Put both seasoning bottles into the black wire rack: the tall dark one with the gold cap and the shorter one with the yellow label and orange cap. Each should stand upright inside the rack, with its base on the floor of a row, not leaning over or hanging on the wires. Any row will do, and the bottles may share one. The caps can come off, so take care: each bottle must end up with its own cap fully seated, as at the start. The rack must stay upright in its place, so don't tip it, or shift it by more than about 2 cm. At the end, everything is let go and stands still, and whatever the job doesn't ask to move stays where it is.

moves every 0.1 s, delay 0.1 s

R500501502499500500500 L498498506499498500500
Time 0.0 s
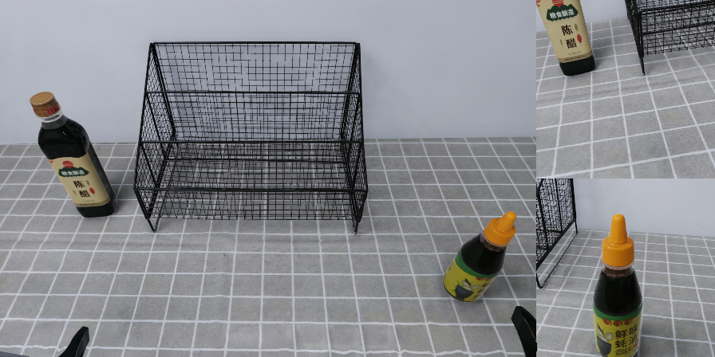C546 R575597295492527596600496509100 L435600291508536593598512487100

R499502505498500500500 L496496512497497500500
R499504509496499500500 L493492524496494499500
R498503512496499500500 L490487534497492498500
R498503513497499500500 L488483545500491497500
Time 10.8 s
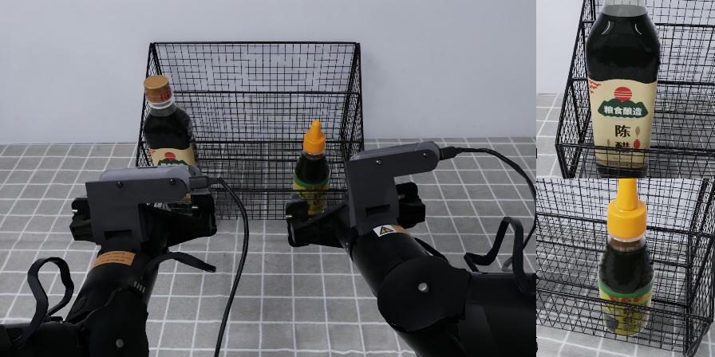C546 R518593332484545588598498519099 L463587330497523597600500503098

L498499500
hold
hold
hold
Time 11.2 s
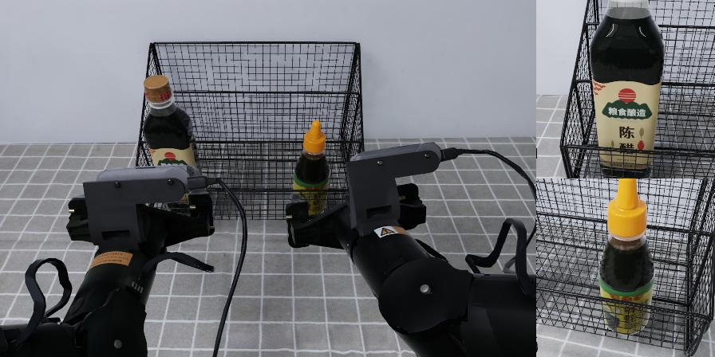C546 R518593331484545588598498518099 L463586330496522597600501503098

hold
hold
hold
hold
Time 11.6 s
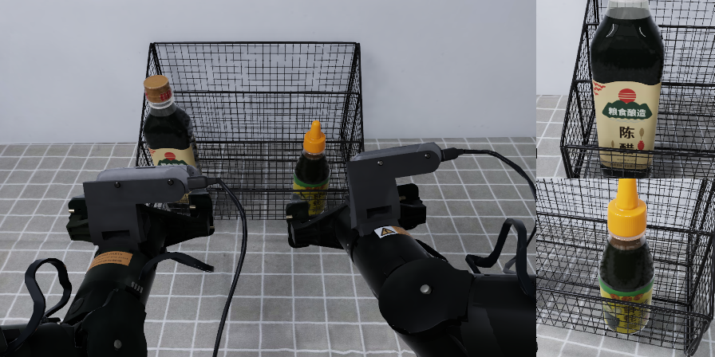C546 R518593331484545588598498518099 L463586330496522597600501503098

hold
hold
hold
hold
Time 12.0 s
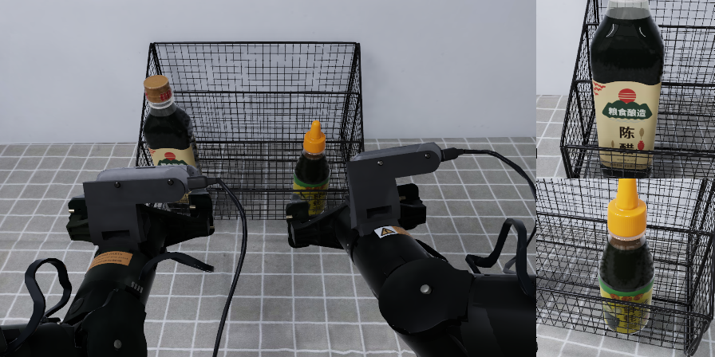C546 R518593331484545588598498518099 L463586330496522597600501503098

hold
hold
hold
hold
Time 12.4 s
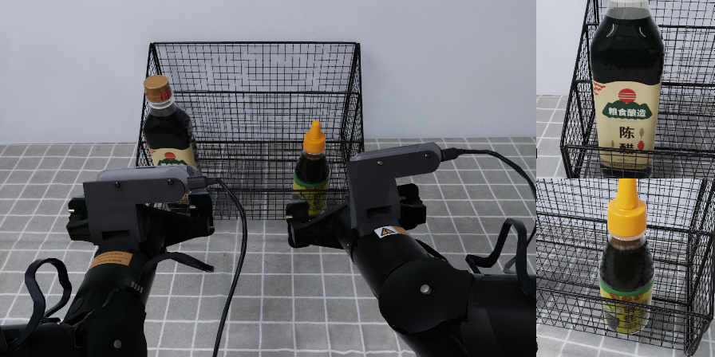C546 R518593331484545588598498518099 L463586330496522597600501503098

done
